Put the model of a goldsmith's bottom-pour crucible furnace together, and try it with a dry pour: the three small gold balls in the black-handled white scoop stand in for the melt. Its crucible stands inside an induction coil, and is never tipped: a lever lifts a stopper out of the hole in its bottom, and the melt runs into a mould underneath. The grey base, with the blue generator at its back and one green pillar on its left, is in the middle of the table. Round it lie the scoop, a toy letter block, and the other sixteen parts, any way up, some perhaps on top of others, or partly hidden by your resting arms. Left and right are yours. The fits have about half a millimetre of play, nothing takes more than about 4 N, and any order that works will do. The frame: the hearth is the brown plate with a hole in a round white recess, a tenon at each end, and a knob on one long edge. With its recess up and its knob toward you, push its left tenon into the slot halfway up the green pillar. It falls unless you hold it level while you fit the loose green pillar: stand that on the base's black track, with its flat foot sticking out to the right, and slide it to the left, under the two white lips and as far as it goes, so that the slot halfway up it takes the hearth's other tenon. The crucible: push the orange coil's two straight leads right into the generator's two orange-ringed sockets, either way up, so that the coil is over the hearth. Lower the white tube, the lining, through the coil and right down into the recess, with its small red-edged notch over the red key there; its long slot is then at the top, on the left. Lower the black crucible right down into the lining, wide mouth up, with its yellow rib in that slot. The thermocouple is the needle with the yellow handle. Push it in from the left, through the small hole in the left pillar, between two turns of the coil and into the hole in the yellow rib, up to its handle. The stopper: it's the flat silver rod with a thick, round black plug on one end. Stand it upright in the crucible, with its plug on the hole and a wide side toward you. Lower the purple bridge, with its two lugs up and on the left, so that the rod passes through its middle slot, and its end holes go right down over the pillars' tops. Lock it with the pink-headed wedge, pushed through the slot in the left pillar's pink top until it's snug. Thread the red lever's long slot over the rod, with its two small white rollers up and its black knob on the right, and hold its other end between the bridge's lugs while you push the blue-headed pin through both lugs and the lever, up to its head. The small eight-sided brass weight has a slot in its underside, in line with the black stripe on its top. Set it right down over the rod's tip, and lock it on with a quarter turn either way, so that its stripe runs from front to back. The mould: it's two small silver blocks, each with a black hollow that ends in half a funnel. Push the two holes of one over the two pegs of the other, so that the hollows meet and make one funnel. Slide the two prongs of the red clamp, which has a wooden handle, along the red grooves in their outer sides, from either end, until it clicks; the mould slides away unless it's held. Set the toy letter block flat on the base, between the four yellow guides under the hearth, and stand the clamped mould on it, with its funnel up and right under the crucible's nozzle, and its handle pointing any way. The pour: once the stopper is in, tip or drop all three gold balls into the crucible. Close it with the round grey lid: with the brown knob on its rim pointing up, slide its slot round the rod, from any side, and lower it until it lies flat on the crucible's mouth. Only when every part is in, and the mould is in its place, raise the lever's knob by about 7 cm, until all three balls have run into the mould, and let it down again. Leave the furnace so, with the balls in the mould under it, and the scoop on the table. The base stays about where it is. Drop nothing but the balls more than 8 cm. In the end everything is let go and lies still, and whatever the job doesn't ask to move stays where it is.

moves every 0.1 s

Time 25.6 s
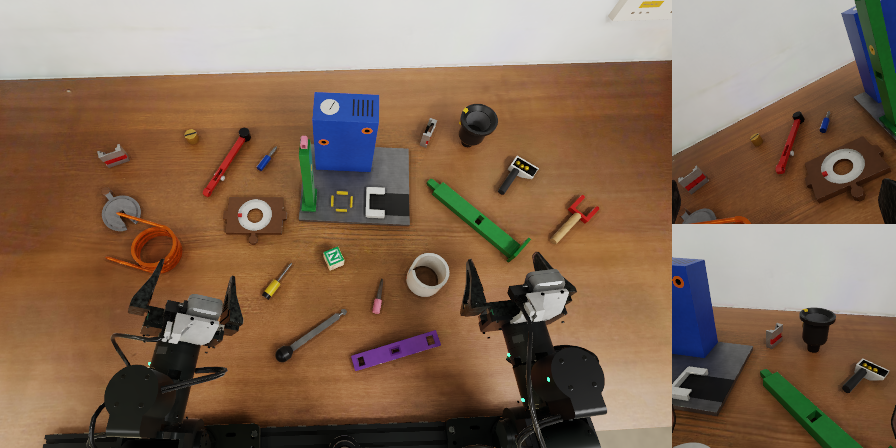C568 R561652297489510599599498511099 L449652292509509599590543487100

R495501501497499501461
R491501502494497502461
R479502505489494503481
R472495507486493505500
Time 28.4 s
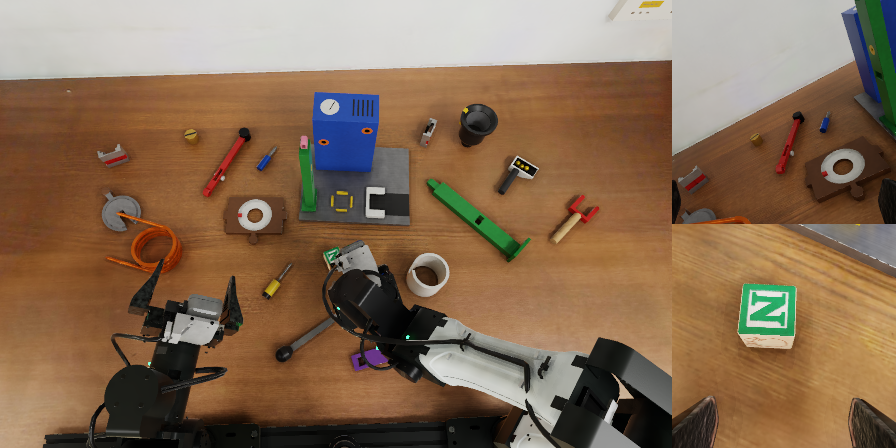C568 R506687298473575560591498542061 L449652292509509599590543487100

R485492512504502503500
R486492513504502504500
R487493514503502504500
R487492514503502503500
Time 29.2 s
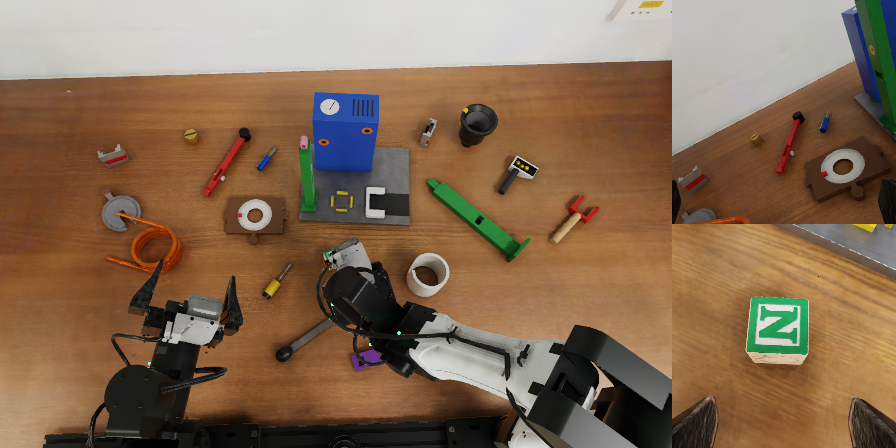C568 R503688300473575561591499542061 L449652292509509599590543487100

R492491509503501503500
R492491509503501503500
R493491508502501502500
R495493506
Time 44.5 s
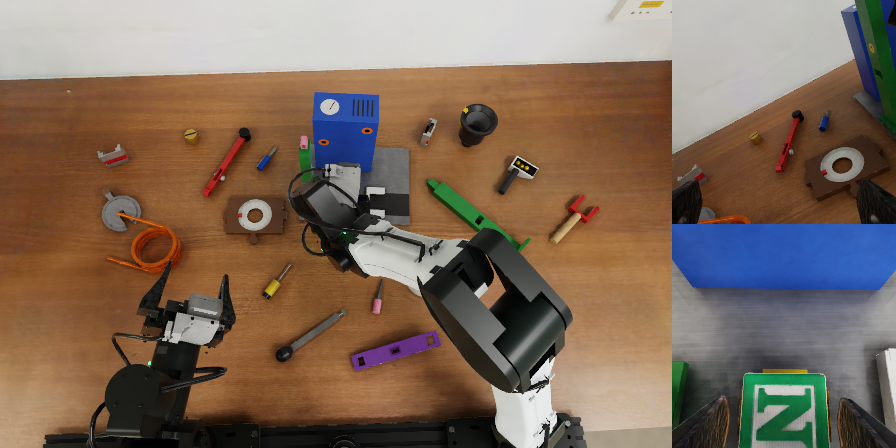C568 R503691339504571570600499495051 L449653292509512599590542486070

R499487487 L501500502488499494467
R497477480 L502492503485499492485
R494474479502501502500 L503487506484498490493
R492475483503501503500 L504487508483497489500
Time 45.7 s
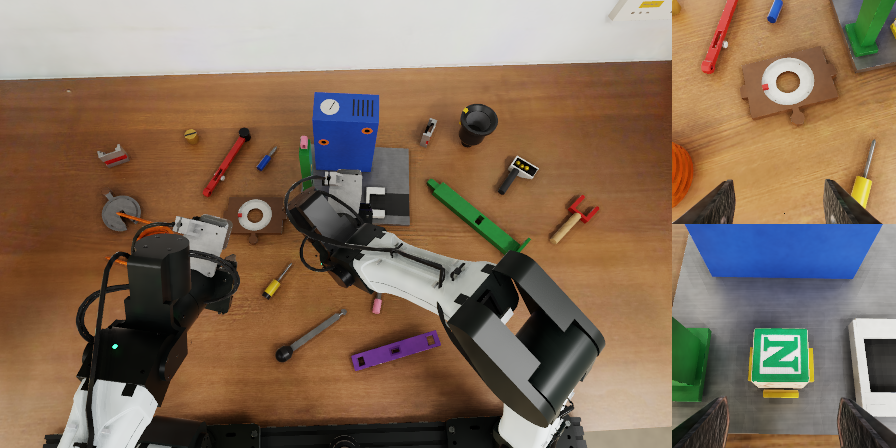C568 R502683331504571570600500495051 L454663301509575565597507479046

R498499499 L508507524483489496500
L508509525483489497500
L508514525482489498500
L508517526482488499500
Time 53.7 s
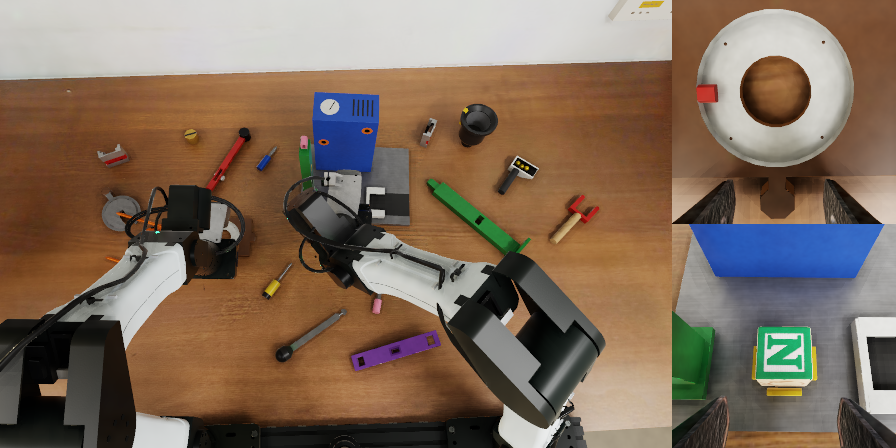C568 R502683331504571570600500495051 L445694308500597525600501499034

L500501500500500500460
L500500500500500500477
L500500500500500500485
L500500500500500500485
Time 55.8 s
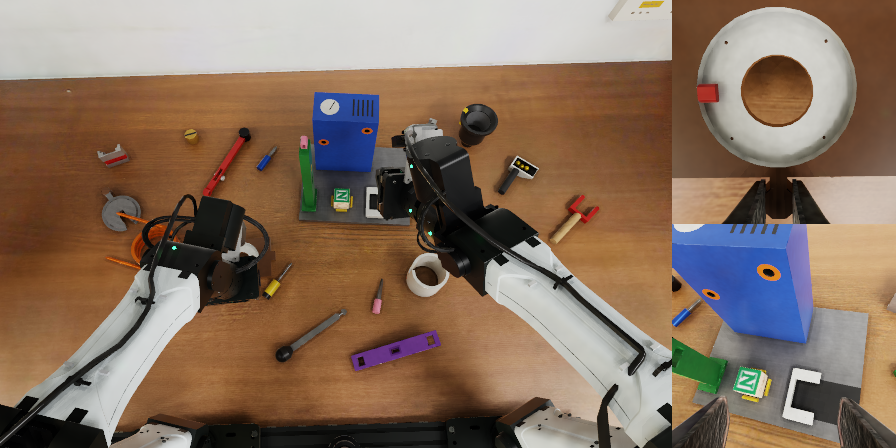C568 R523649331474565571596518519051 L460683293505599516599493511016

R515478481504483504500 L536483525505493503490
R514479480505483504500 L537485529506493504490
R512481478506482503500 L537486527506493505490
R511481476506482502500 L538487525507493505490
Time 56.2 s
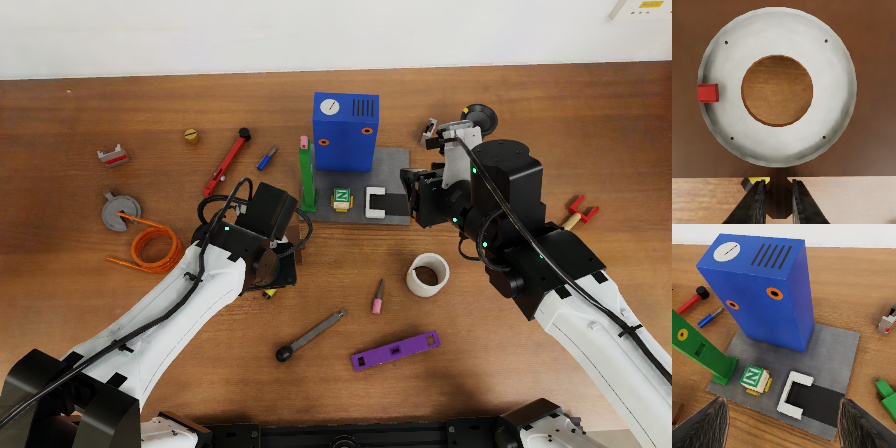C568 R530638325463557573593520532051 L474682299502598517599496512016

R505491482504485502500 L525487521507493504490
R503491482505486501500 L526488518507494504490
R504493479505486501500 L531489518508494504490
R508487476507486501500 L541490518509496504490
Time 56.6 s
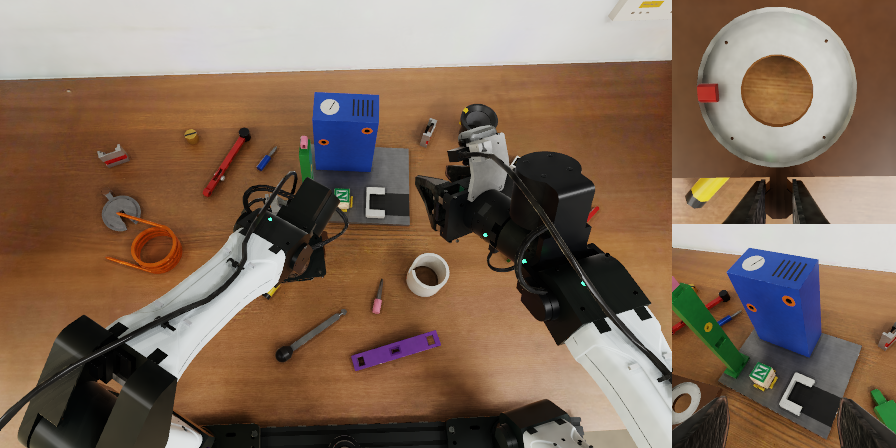C568 R533631319455550574589518542051 L484682302499598520599499513016

R504491481506488501500 L529490515508495503490
R502493480506487500500 L529489514508495502490
R502496478506487500500 L533489513509495503490
R505492475508486500500 L543490512510496503490
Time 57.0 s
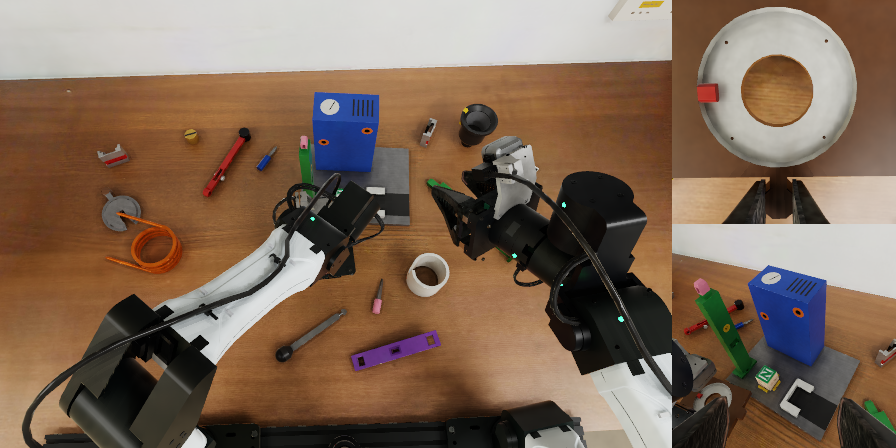C568 R536624313449542575585513551051 L495682304496597523599501513016

R503487469512485499500 L543491510509496502490
R502487464514483498500 L539491510509496502490
R498495473509486498500 L525489511508495501490
R496500481506487498500 L519482522505499501490
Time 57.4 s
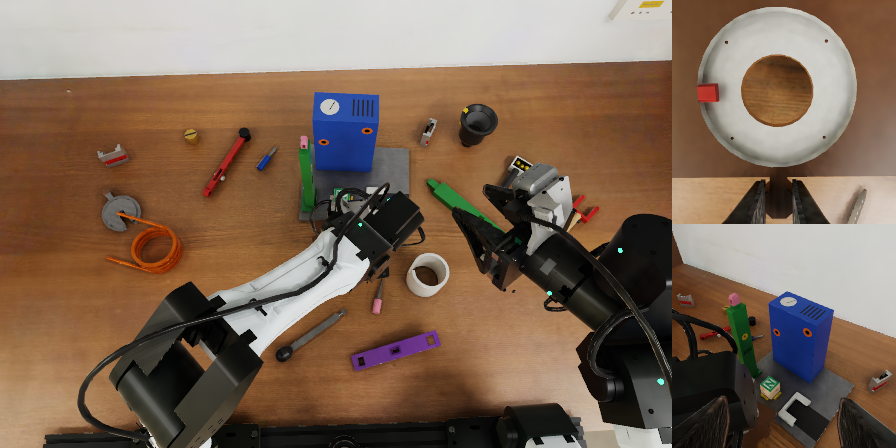C568 R539616303442530576580502561051 L506683304495597525599502513016

R495505487503489499500 L516475534503503501490
R497509491500492499500 L516477534504504500490
R496510495499494500500 L512477536502507499490
R497509498498495500500 L510478534499509500490
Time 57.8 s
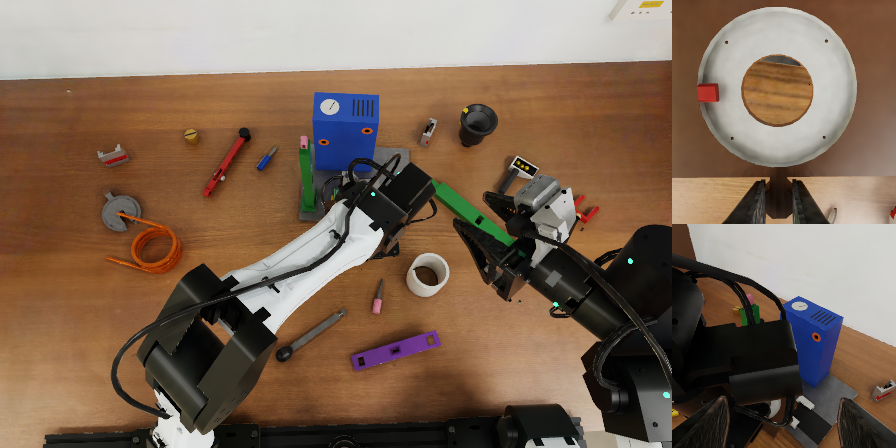C568 R539616301439528574577499564051 L510679312494597525599503511016

R498510500497496500500 L511477535499511499490
R498510501497496501500 L511479531500510498490
R498509501497497501500 L506482523501509498490
R498508501498497501500 L501485519501508498490
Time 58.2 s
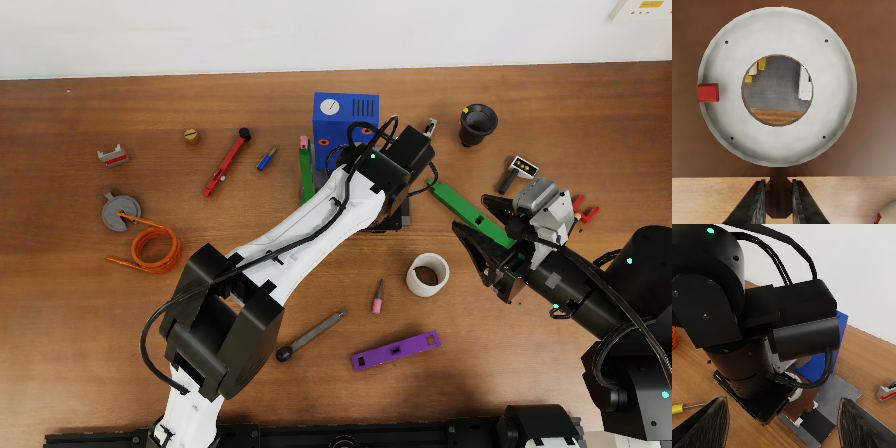C568 R538617300437529572575500566051 L511675321497598521600502502016

R499505501 L497486515501507499490
R500503502 L496487514501505499490
R500502502 L498487513502505499490
L498489510502504499490
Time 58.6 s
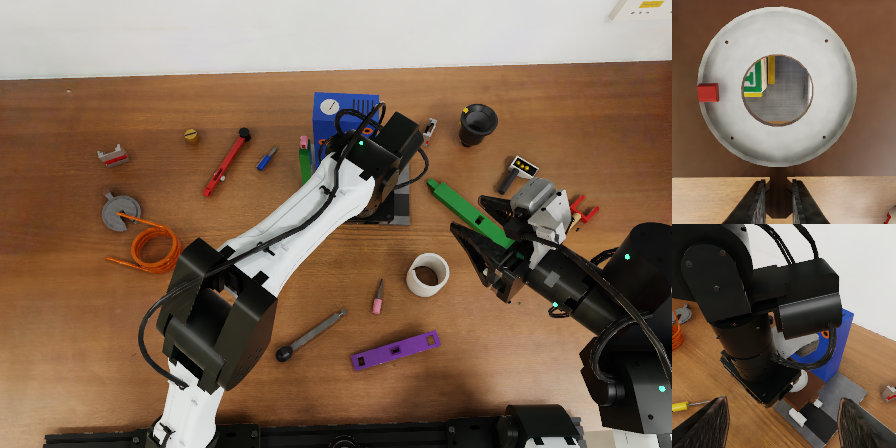C568 R538618300435529570574501568051 L509674324499598520600502497016

L496490508502503500490
L495490507
L496490506
L498490505
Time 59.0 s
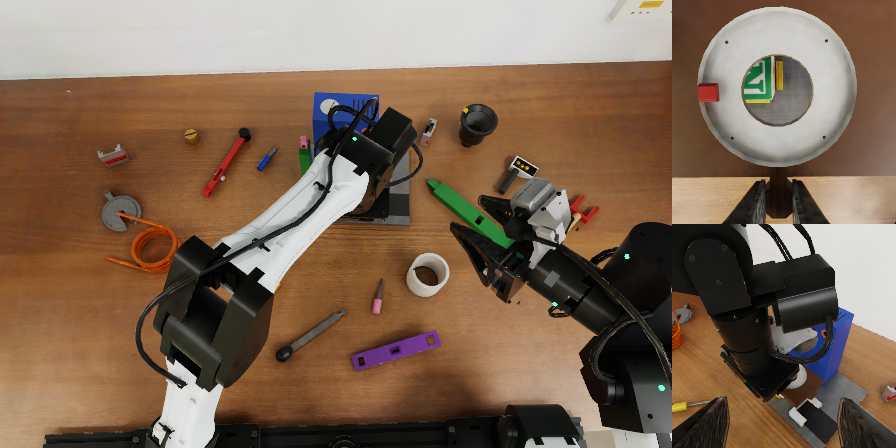C568 R538618300435529571574500568051 L507674325499598520600502496016

L500490503503500499490
L501490503
L500490502
L500491503
L501491503
L500491502
L500491503
L500491502
L500492502
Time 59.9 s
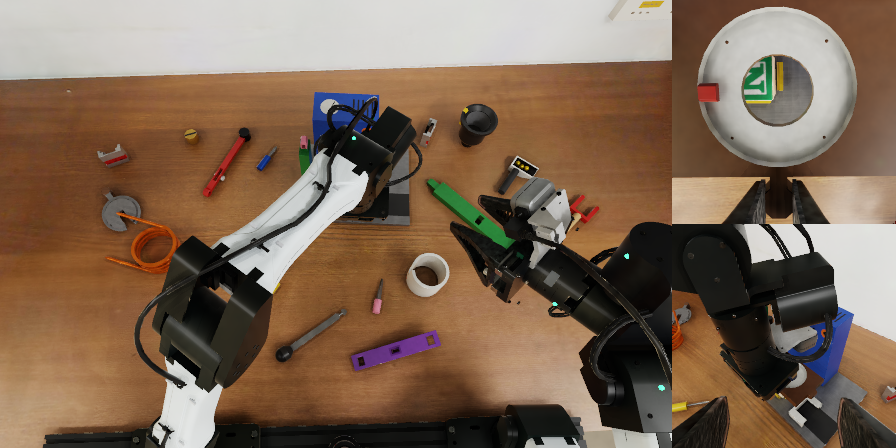C568 R538618300435529571574501568051 L507674325499598520600502496016

L500493502
L500496502
hold
hold
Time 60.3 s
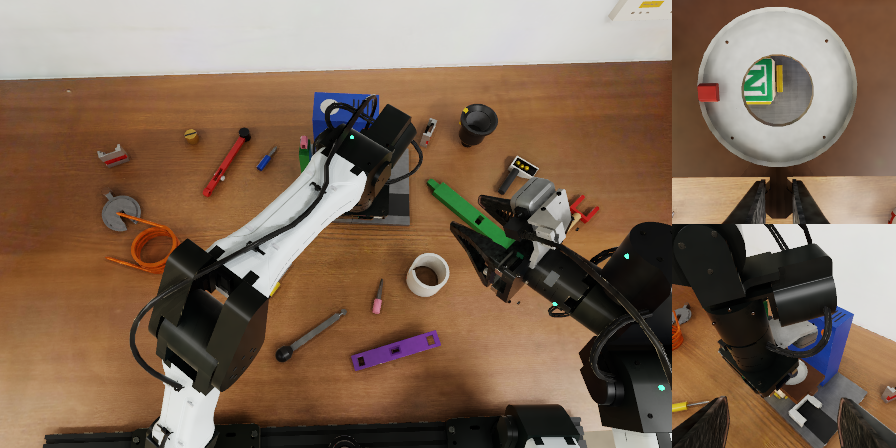C568 R538618300435529571574501568051 L507672326500598521600501496016

hold
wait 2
L498499501
L495498501501500500490
L496497501
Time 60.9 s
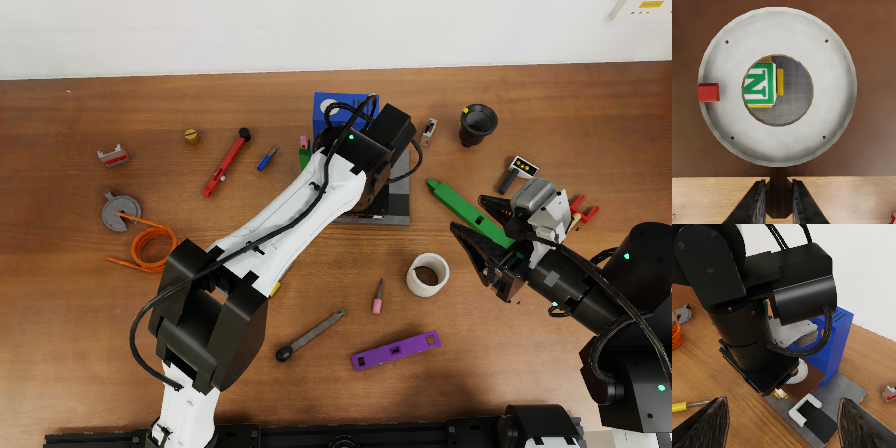C568 R538618300435529571574500568051 L507672326500598522600501496016

L493497501
L491498499501500500490
L492500498
L493502496
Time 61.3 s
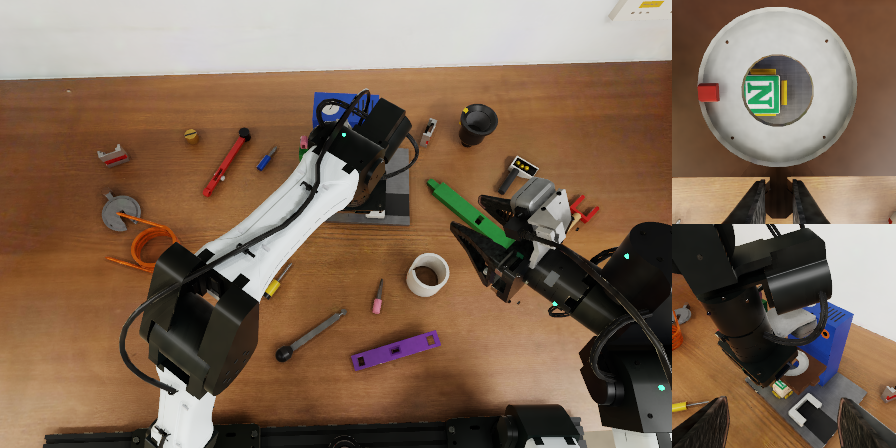C568 R538618300435529571574500567051 L506669328502597526600499496016

L494505495498501502490
L495507494497501502490
L495507494497500502490
L495507495497500502490
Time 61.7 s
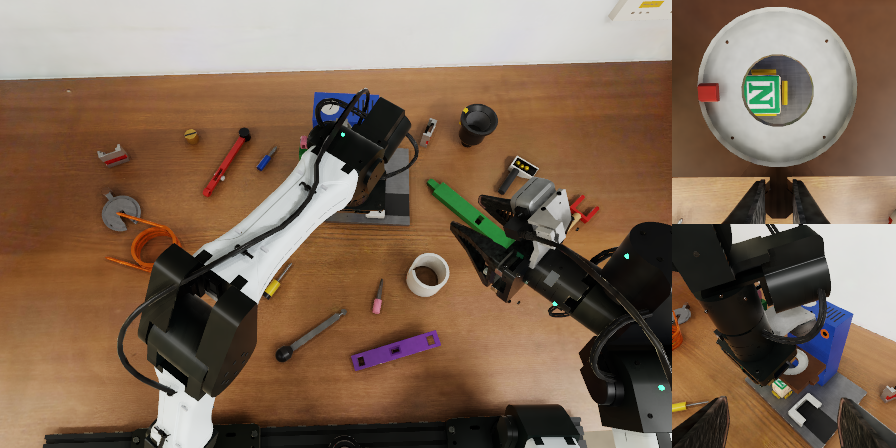C568 R538618300435529571574500567051 L506669328502597526600499496016

L495507495497500502490
L496505496
L498504497
L500503498
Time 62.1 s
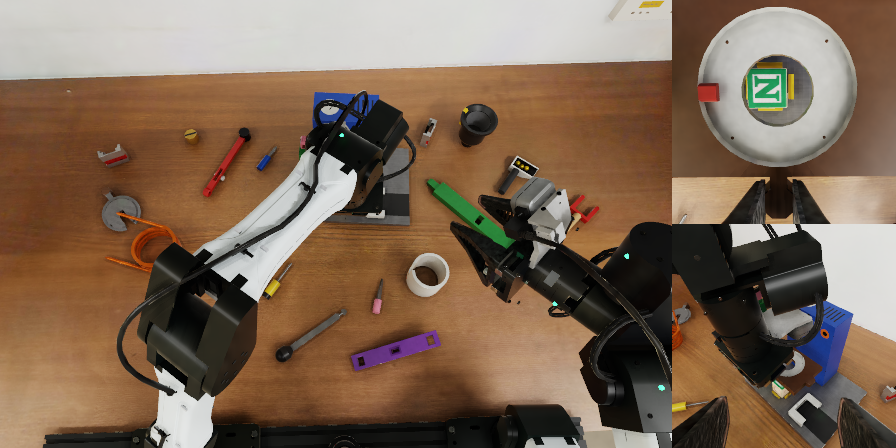C568 R538618300435529571574500567051 L505670327500597524600501496016

L500502499
L500502499
L500502499
hold
hold
L500502500
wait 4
L497501500
L494501499
L495501500
L494498501
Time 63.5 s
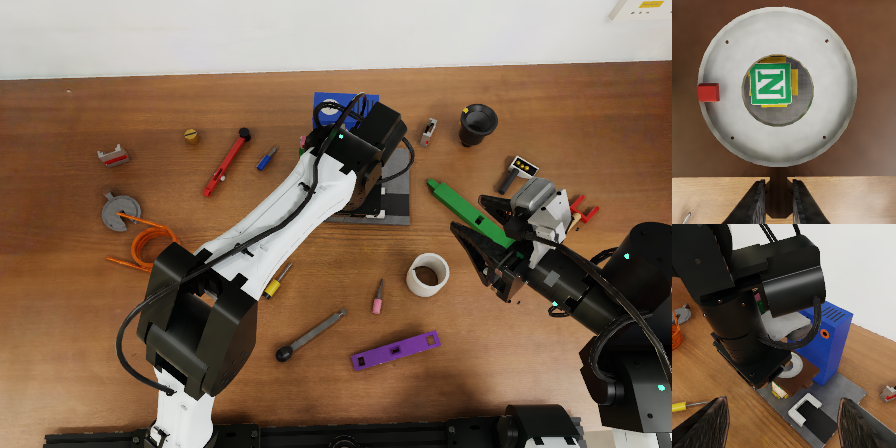C568 R538618300435529571574500567051 L504671326500597523600502495016

L491498501
L491498501
L492498501
L492498502
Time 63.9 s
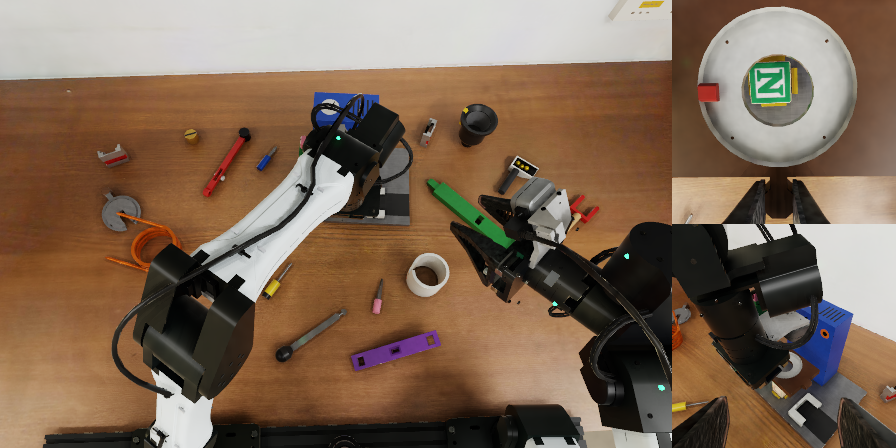C568 R538618300435529571574500567051 L504671326500597523600501493016

L492498502
L493498502501497499490
L493498502
L493499502
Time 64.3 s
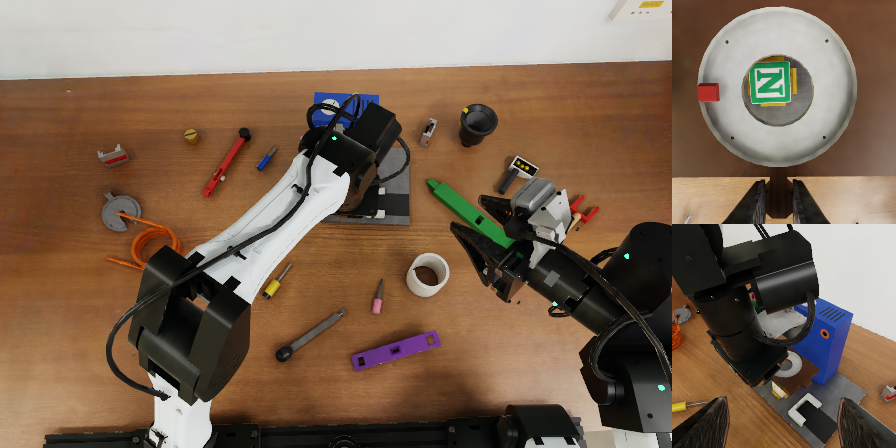C568 R538618300435529571574500567051 L503670326502597524600499494016

L494500502
L498501501
hold
hold
R502503505498502498509
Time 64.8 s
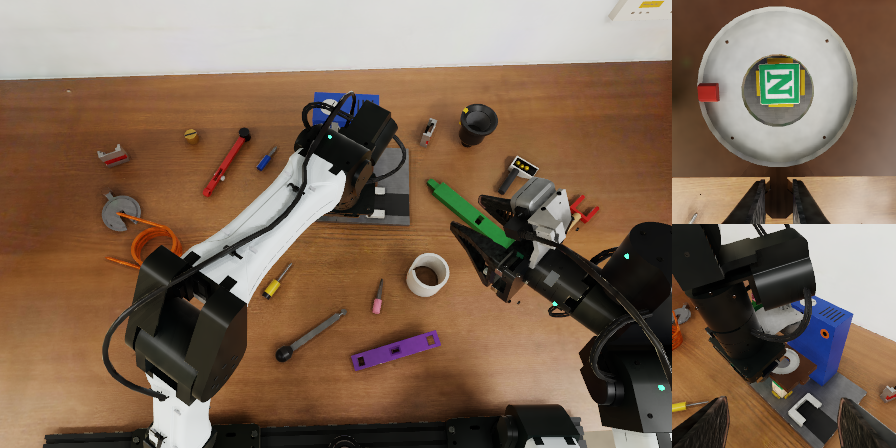C568 R538618300435529571574501567053 L502670326502597524600500495016

R505507510495504497509
R511515519491506493505
R515516526489508489500
R512503521495506490500
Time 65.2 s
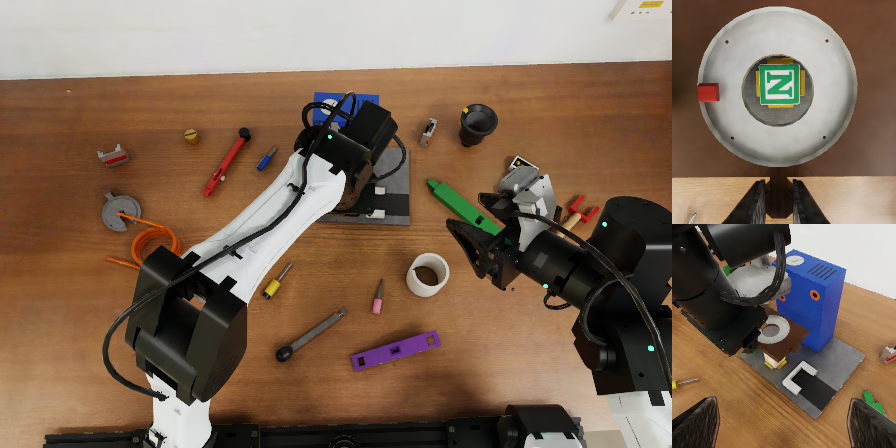C568 R541628306442545568578507562060 L502670326502597524600499495016

R514501521496506489500
R516504522494506487500
R513500519496504489500
R515506520495504487500
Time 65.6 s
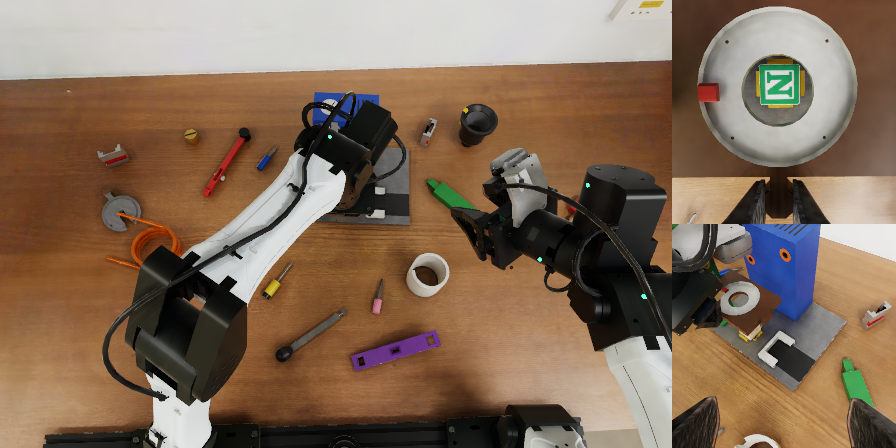C568 R545635312452559565582505557060 L502670326502597524600499495016

R518508520493504486500
R514503518496503489500
R516507517494502487500
R518510517492502486500
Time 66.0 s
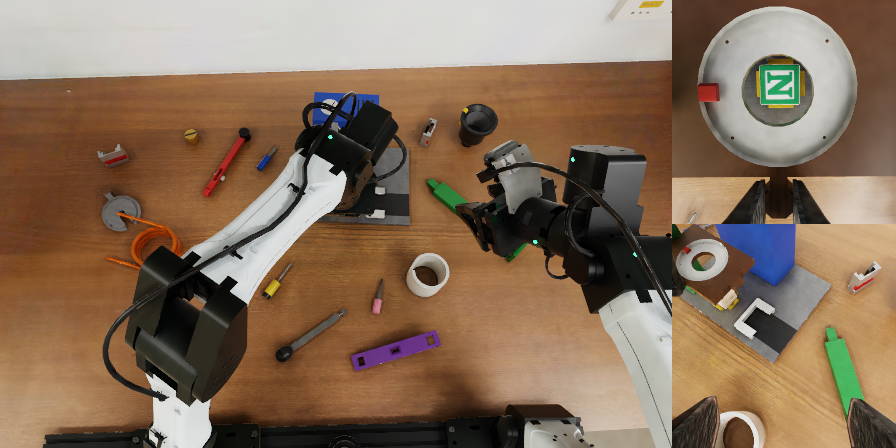C568 R550642316462573557585503553060 L502670326501597524600500495016

R521516520489501484500
R523521519488501482500
R524520517488499482500
R525518516488498482500
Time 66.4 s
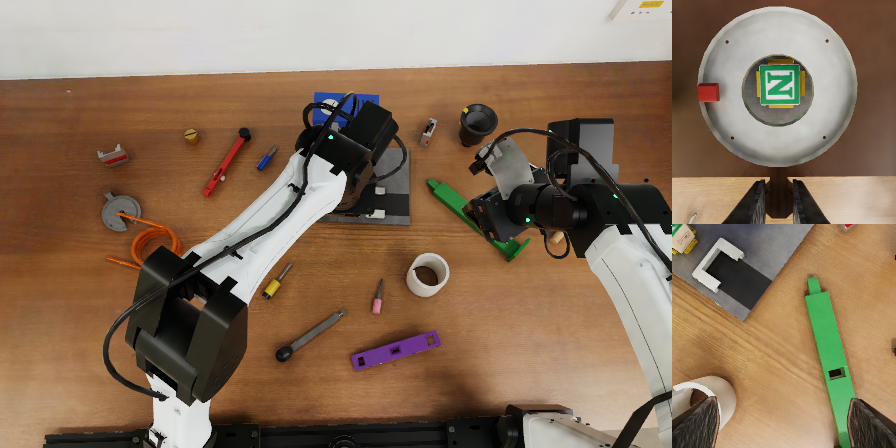C568 R556653319475588541585500552060 L502670326501597524600500495016

R525518514487497482500
R525519513487496482500
R524519511487495483500
R524519509486494483500
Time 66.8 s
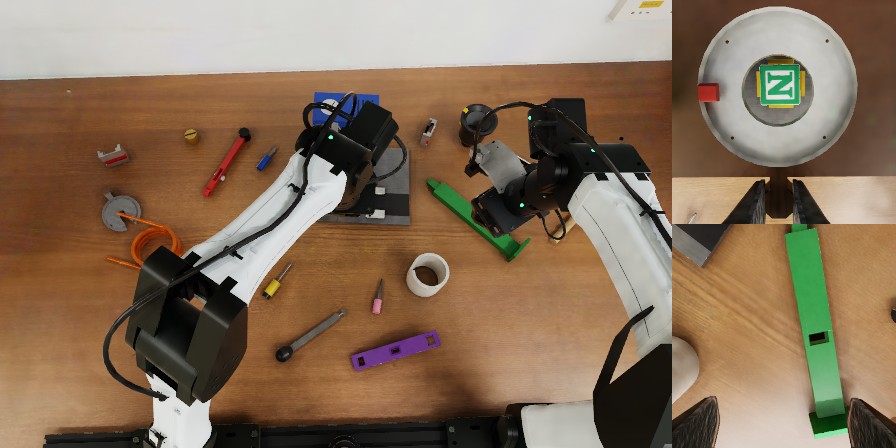C568 R563664321490597521583497556060 L502670326501597524600500495016

R524519507486493484500
R524518507485493484500
R525518505485492485500
R525518505485491485500
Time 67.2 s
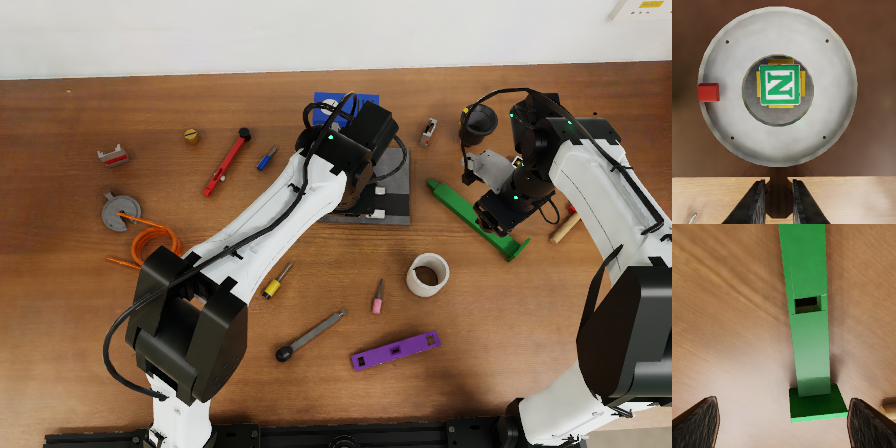C568 R570673320503600500579498562060 L502670326501597524600500495016

R524517504485490486500
R522515504486490488500
R517508505491492491500
R513506505495494494500
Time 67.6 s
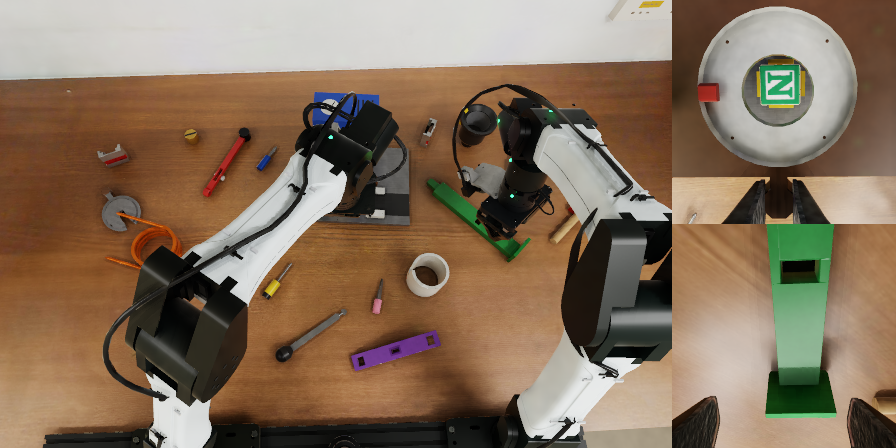C568 R575680319514598484574500568060 L502670326501597524600500495016

R510505505497495495500
R508506504498496497500
R506507504498497497500
R506506503498497498500
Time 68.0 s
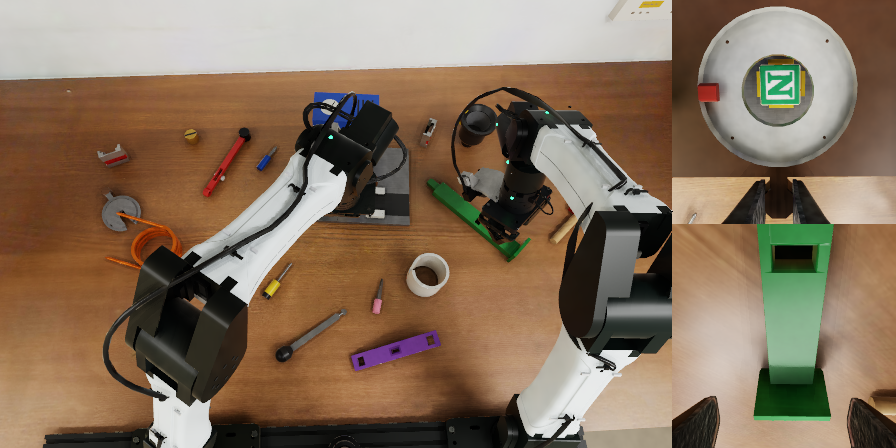C568 R577682318518597481572500570060 L502670326501597524600500495016

R504505503499498498500
R503505503
R503507501
R503509499
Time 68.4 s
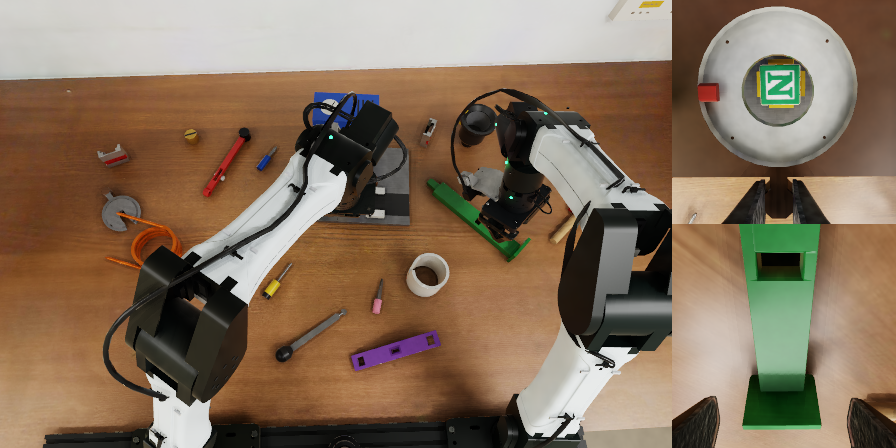C568 R578683319519597483571499570060 L502670326501597524600500495016

R503509497497498500500
R502507496497498500500
R501505497
R501504498
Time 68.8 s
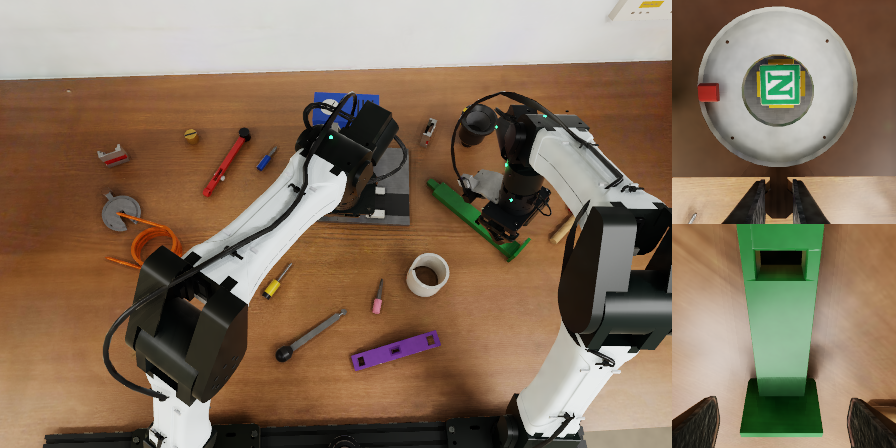C568 R578684319519597482571499570060 L502670326501597524600500495016

R501503498
R501503498
R501503498
R501502499
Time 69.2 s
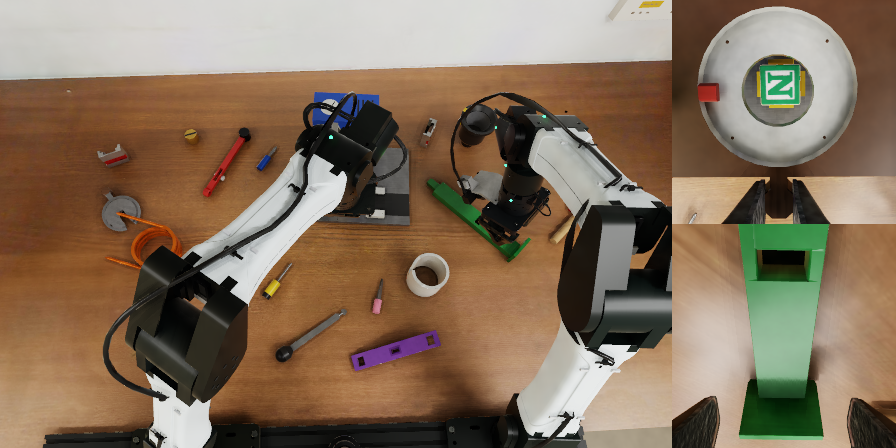C568 R579685319519596481570500571060 L502670326501597524600500495016

hold
hold
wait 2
R500504500
R501508499
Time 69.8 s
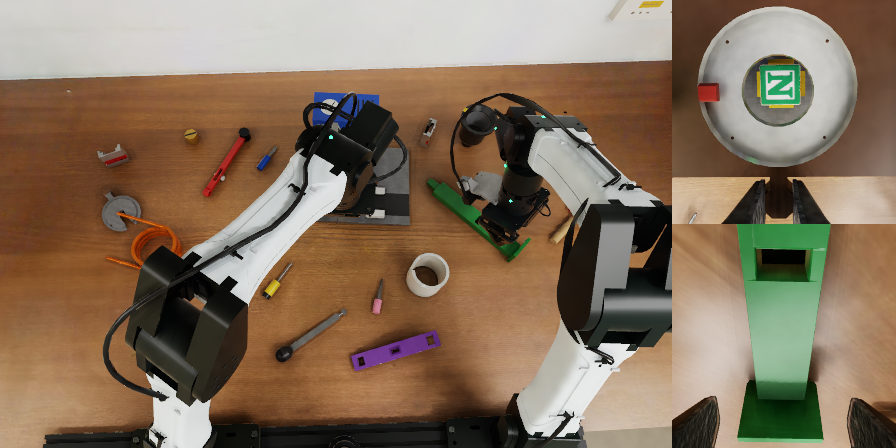C568 R579686319519596481570500571060 L502670326501597524600500495016

R501514497
R502516495
R502515495
R502512496
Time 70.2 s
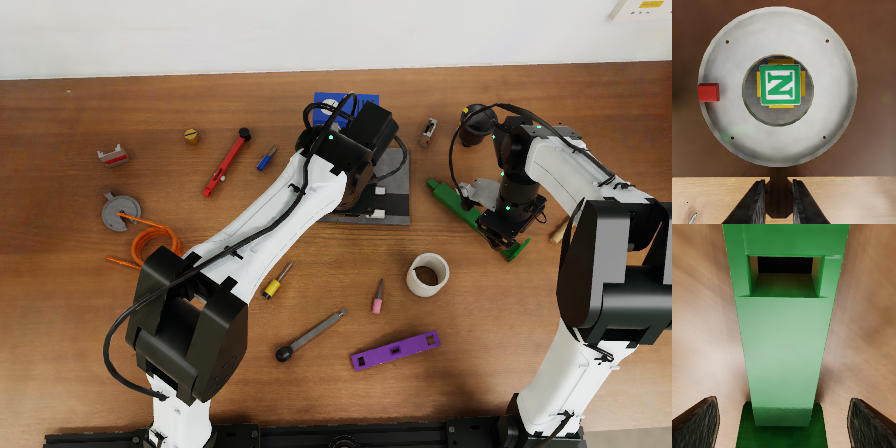C568 R579691318519596481570500571060 L502670326501597524600500495016

R502509497
R501508497
R501509497
R501509497
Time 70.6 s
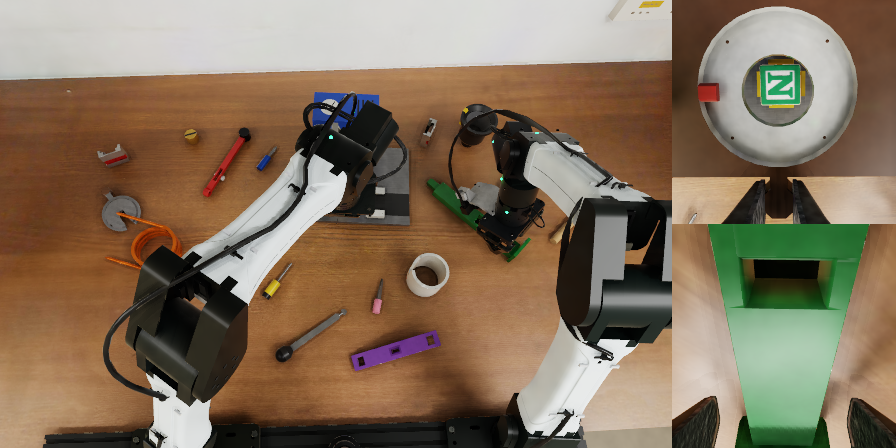C568 R580693317519596481570500571060 L502670326501597524600500495016

R501507497
R501505498
R501503499
hold
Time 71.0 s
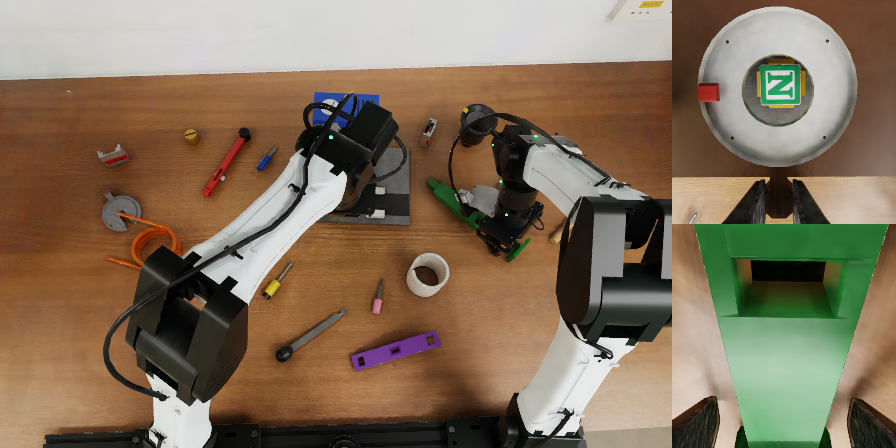C568 R580695317519596481570500571060 L502670326501597524600500495016

hold
hold
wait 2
R500500500500501500460
R500500500500501500460
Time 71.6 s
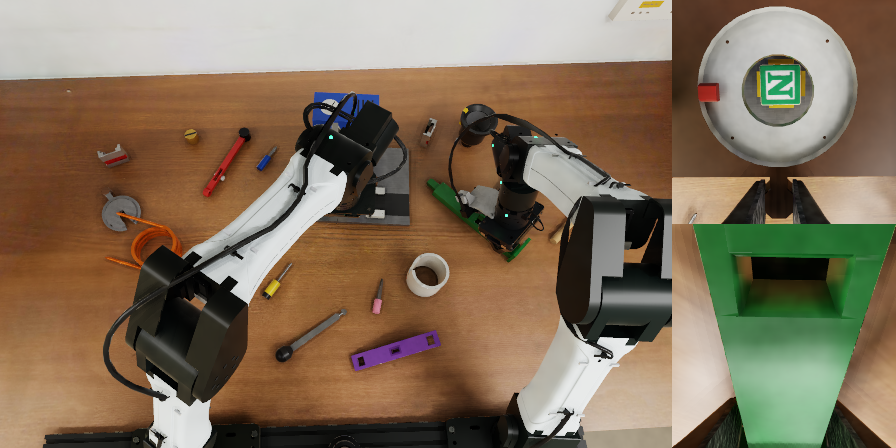C568 R580695316519596481570500571034 L502670326501597524600500495016

R500500500500501500461
R499500500500501500471
R499500500500501500471
R499500500500501500471
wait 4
R500494501
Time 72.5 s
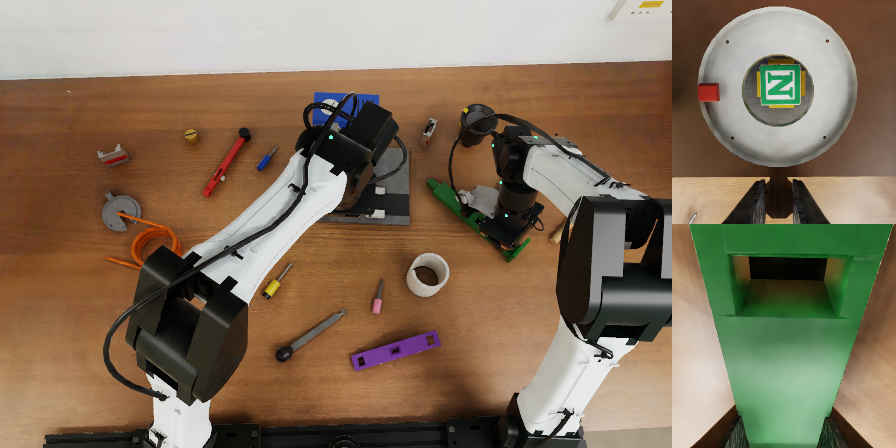C568 R580695316519596481570500571030 L502670326501597524600500495016

R500489501
R497479502501499502490
R495469503502498504490
R486467509506496510490
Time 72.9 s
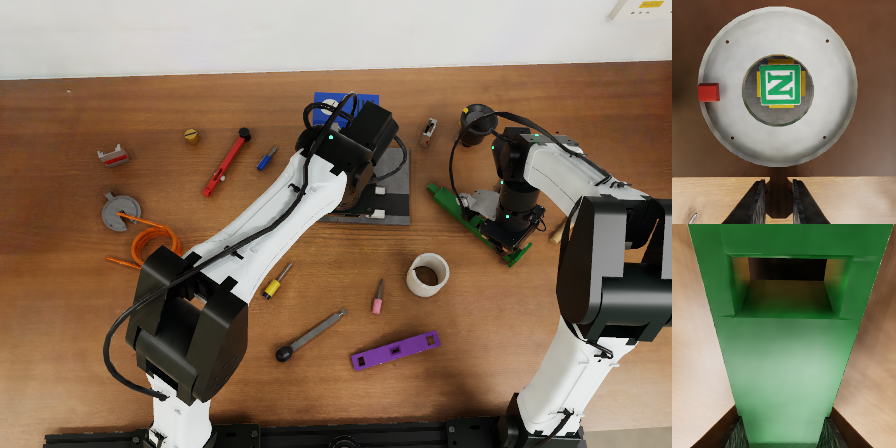C568 R580693313518595475571505570030 L502670326501597524600500495016

R478467516510494516490
R470465520513492522490
R465464520514490525490
R462463519515489527490
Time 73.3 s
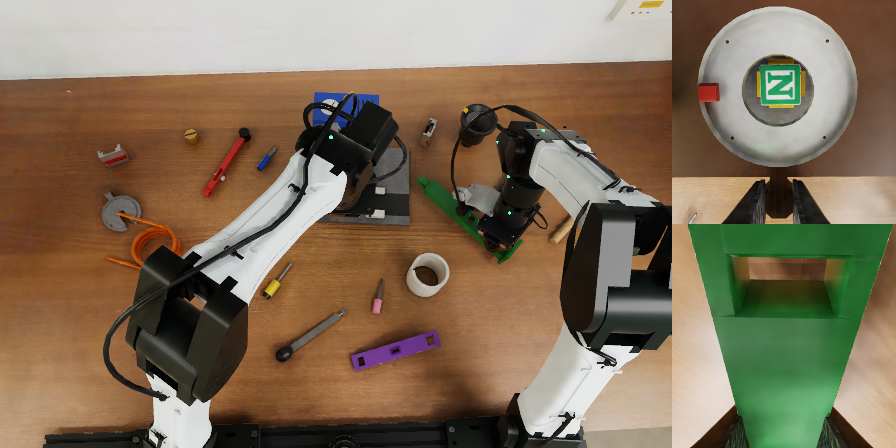C568 R573690315502598479566515574030 L502670326501597524600500495016

R460462518516488528490
R460460518516488528490
R460458517517488528490
R460458517518488528490
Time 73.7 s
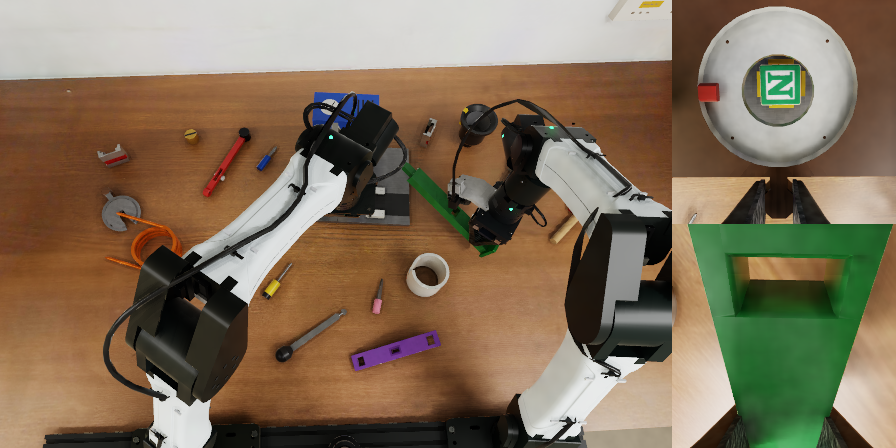C568 R563685316480597485556524580030 L502670326501597524600500495016

R460457517518487528490
R461463519518487528490
R462470521518487529490
R464477524518487529490
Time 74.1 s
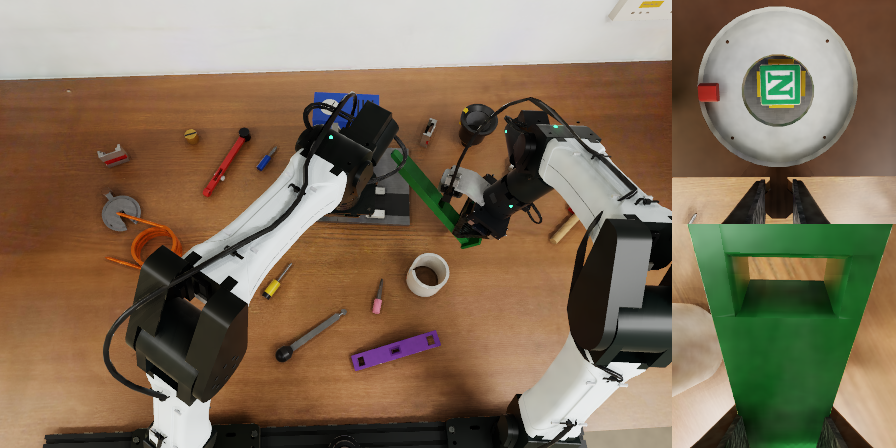C568 R554681320459591492542527587030 L502670326501597524600500495016

R465483525517487530490
R466489524515487530490
R467492524515488530490
R469488525517489530490
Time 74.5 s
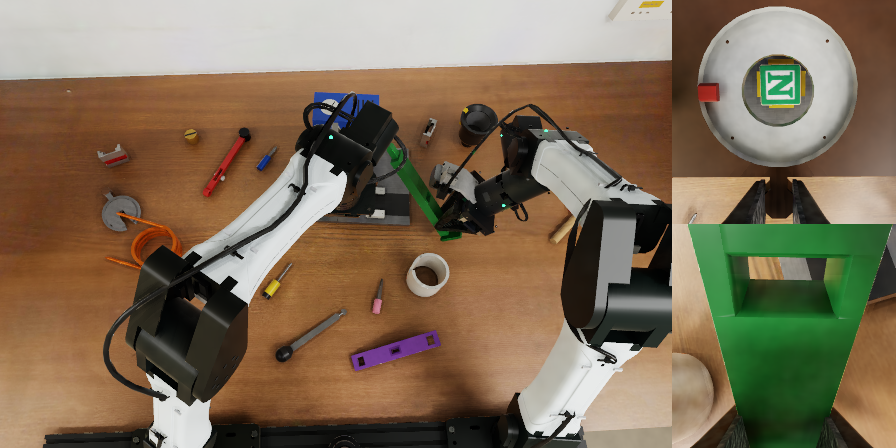C568 R546684324439579494527528592030 L502670326501597524600500495016

R470484526519490530490
R472481526520491531490
R474480525520491531490
R477479524520493531490
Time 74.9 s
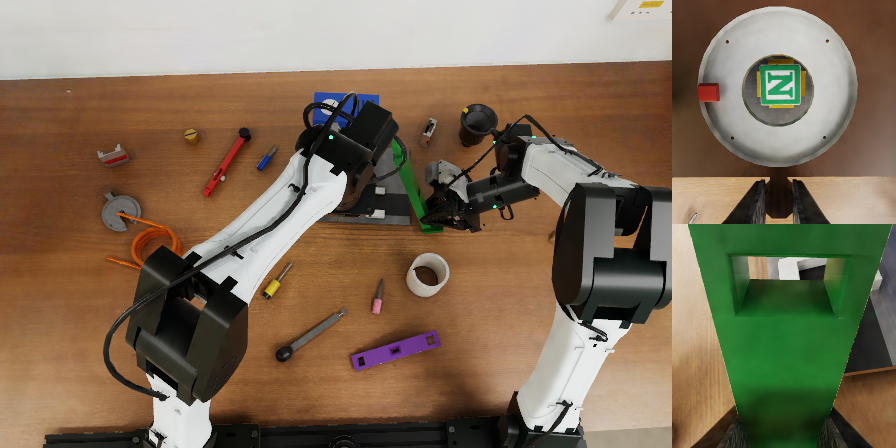C568 R539687328422563496514523596030 L502670326501597524600500495016

R479479524521494531490
R481477523522495530490
R483477522522496530490
R483479518519497524490
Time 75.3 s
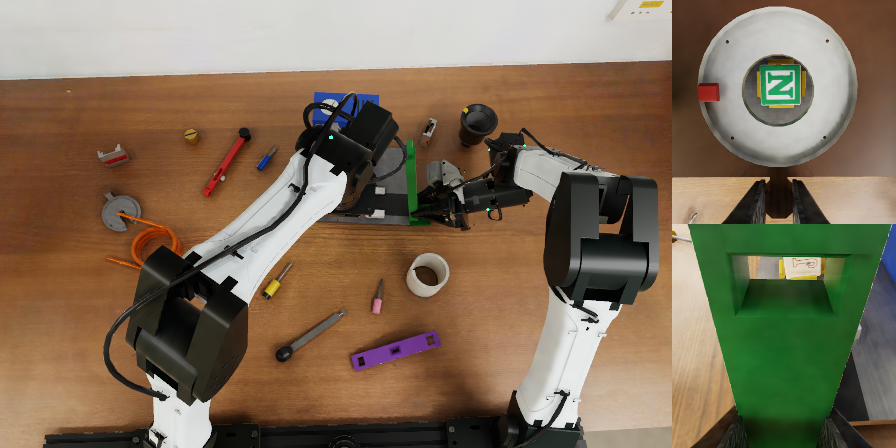C568 R536688332411546500507514599030 L502670326501597524600500495016

R482480515515498519490
R480482510511498515490
R477483503506497514490
R475484497502496514490
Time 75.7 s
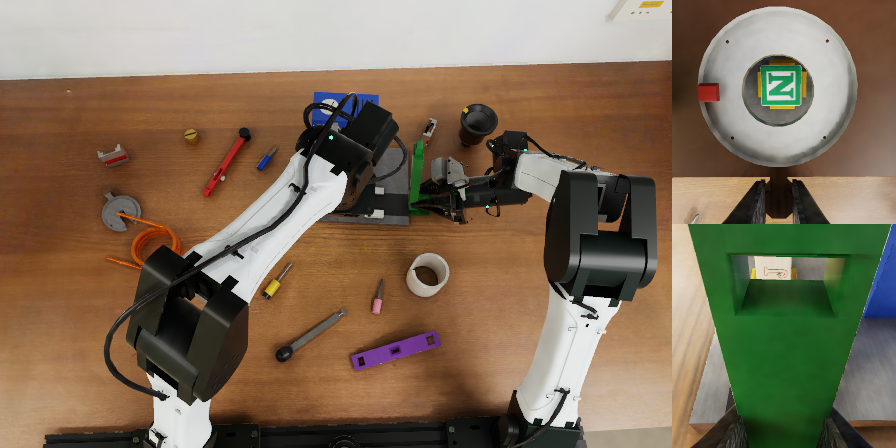C568 R536688338408539508509500600030 L501670327500597524600501496016

R473486495501496513490
R471487495501495513490 L502499499
R469488493500495512490 L502499498
R470488492500494510490 L503499498
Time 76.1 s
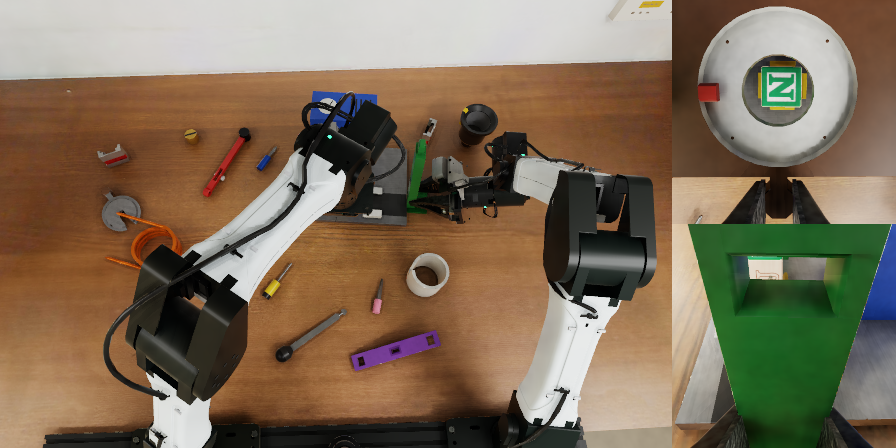C568 R536688339407535510511499599030 L501670327499597525600502496016

R471488490499493509490 L504499497
R472489490500493508490 L505499497
R472488490500493508490 L504499497
R472488490500493508490 L504499497
